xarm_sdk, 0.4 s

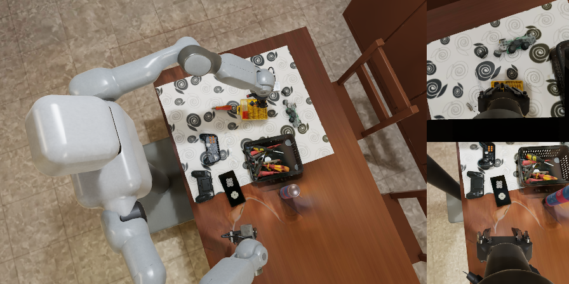R 342 -384 121, 3 20 -98, 99 -15 0, 70. L 659 127 15, 19 -6 -98, -28 -96 0, 12. Camera 258 -273 1454, 7 21 -98, 95 -33 0
right.set_servo_cartesian([342.2, -384.1, 121.0, -180.0, -11.7, 81.3])
right.set_gripper_position(666)
left.set_servo_cartesian([659.2, 127.0, 14.7, -179.9, -11.4, -16.5])
left.set_gripper_position(116)

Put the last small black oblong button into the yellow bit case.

right.set_servo_cartesian([342.4, -384.1, 121.0, -180.0, -11.7, 81.2])
right.set_gripper_position(670)
left.set_servo_cartesian([655.6, 128.7, 47.7, -180.0, -11.7, -16.6])
left.set_gripper_position(497)
